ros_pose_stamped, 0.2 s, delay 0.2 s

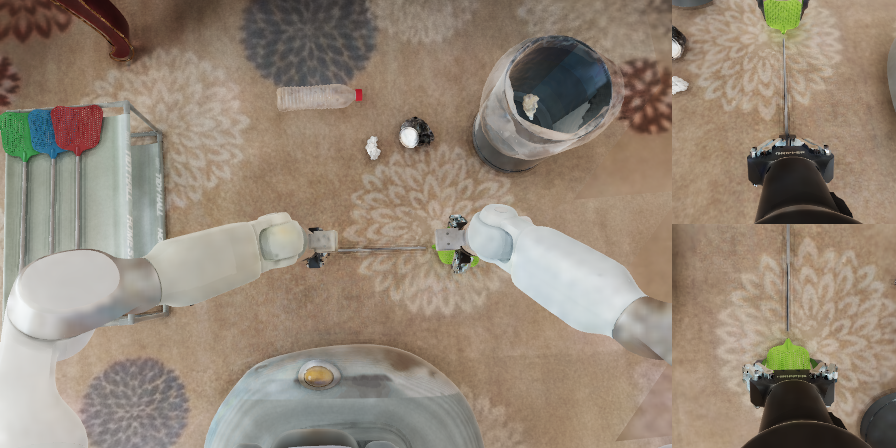R 388 -333 34, 1 -1 -100, 100 0 1, 91. L 390 -32 23, -1 -32 -95, -100 1 0, 5. Camera 309 -32 1063, 14 -2 -99, -4 -100 1
right_pose: {position: {x: 0.3875, y: -0.3332, z: 0.0340}, orientation: {x: 0.708, y: 0.706, z: 0.001, w: 0.005}}
right_gripper: {position: 0.0911}
left_pose: {position: {x: 0.3897, y: -0.0321, z: 0.0233}, orientation: {x: 0.695, y: -0.700, z: 0.113, w: 0.118}}
left_gripper: {position: 0.0052}

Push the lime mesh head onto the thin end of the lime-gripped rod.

right_pose: {position: {x: 0.3877, y: -0.3329, z: 0.0341}, orientation: {x: 0.708, y: 0.706, z: 0.001, w: 0.005}}
right_gripper: {position: 0.0509}
left_pose: {position: {x: 0.3908, y: -0.0315, z: 0.0236}, orientation: {x: 0.695, y: -0.700, z: 0.113, w: 0.117}}
left_gripper: {position: 0.0000}
